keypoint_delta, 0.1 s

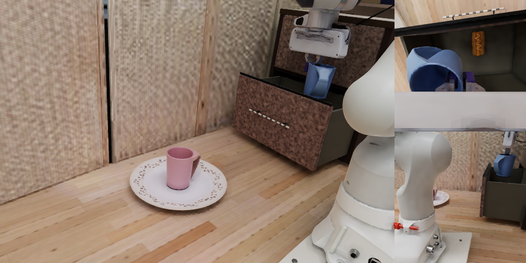R 386 193 996, 0 100 -7, -48 6 87, 9. Camera 505, 3 41 91, 100 -9 0

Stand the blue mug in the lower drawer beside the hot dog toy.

R502552498506500509513500492
